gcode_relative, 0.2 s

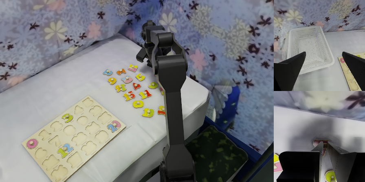R 408 -521 19, 7 -34 -94, -97 -26 2, 8. L 353 231 289, 77 -1 -64, 0 -100 1, 86. Camera -126 -18 698, 55 -38 -74, -60 -80 -3

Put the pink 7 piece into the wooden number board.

T1 G91 G1 X-0.1 Y0.4 Z6.6 A0.0 B0.0 C0.0 S0.0
